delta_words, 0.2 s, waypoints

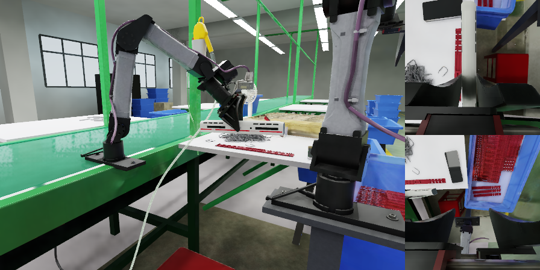R 434 -72 610, 25 89 38, 85 -1 -53, 87. L 132 127 803, 67 66 -34, -49 6 -87, 33. Camera 226, 0 19 98, 100 0 0

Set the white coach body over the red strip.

R right 0 L right 5 down 13 near 4 tipnear 1 cw 1 tipleft 1 close 33
